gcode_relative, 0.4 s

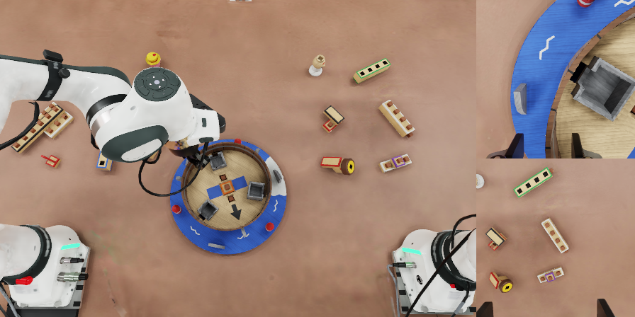R 495 -527 495, -15 3 -99, -3 -100 -3, 88. L 242 134 126, -3 0 -100, -62 -78 2, 44. Camera 0 1 849, 32 1 -95, 1 -100 0

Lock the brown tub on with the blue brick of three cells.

T2 G91 G1 X0.0 Y-0.1 Z0.2 A0.0 B0.0 C0.0 S44.9
